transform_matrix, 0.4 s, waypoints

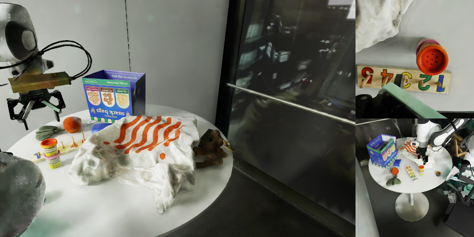R 296 -333 167, 0 0 -100, 40 92 0, 87. Camera -342 57 499, 34 -83 -44, -92 -39 3
matrix: -0.915 0.403 -0.004 0.296 0.403 0.915 0.004 -0.333 0.006 0.002 -1.000 0.167; gripper: 0.087

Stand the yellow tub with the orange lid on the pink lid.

done
